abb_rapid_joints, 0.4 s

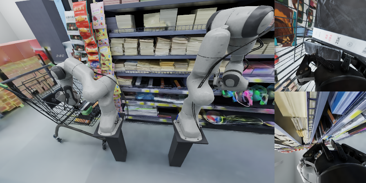R joints -97 0 36 -156 64 100 111, 322 -434 165, 62 70 -35, -23 -26 -94, 35. L joints 67 61 -3 -96 -56 152 20, 306 847 -170, 42 -10 -90, -91 -11 -41, 88. Camera -526 -7 689, 80 11 -58, 10 -99 -6
T_ROB_R: MoveAbsJ [-97.2,0.1,35.7,-156.2,63.6,100.0,111.4], vmax, fine, tool0;
T_ROB_R: g_MoveTo 35.0;
T_ROB_L: MoveAbsJ [67.2,60.7,-2.6,-96.5,-55.7,151.6,20.4], vmax, fine, tool0;
T_ROB_L: g_MoveTo 87.6;

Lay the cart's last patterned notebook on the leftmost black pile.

T_ROB_R: g_MoveTo 35.1;
T_ROB_L: MoveAbsJ [68.7,61.4,-4.2,-96.0,-57.8,153.7,24.0], vmax, fine, tool0;
